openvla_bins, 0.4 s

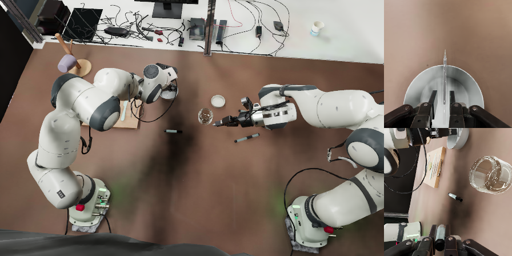R 133 -22 1120, -89 14 43, 45 20 87, 14. L -140 -233 1341, 12 4 99, 95 28 -12, 21. Camera 1168, 1 -43 -90

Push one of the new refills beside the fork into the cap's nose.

128 128 128 128 128 128 0 97 127 104 118 121 122 57
